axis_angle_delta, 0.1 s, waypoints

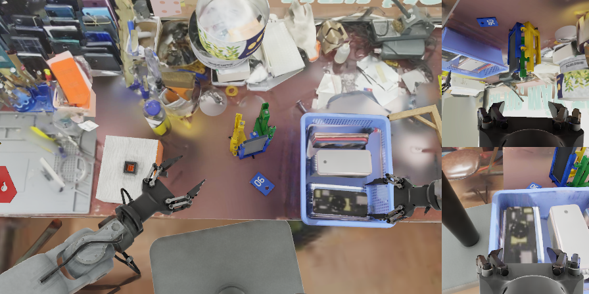R 247 -390 119, 15 59 -79, 97 -25 0, 78. L 373 43 279, 52 -77 -38, 83 56 0, 76. Camera 177 11 1228, 24 -4 -97, -18 -98 0

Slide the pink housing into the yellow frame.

right position: -0.3 0.4 -2.4; rotation: -0.52 0.85 -0.06 2.3; gripper: 7.8
left position: 0.0 0.0 0.0; rotation: 0.03 -0.49 0.87 0.5; gripper: 7.6
